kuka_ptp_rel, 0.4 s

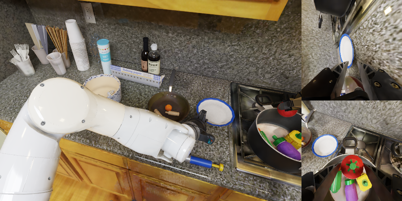R joints 43 -46 -60 -52 91 47 45, 609 -421 192, 49 15 -86, 29 -96 0, 58. L joints -25 -86 42 -96 -61 33 15, 571 -136 62, 72 -38 -58, -52 24 -82, 25. Camera 87 -15 668, 68 15 -72, 21 -98 0

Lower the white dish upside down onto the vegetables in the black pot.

R: PTP_REL {A1 -0.54, A2 -2.48, A3 -5.20, A4 3.57, A5 3.42, A6 -2.47, A7 2.86}
R: GRIP(17.7)
L: PTP_REL {A1 0.64, A2 -1.44, A3 0.04, A4 1.59, A5 0.37, A6 -0.01, A7 -0.25}
L: GRIP(24.3)
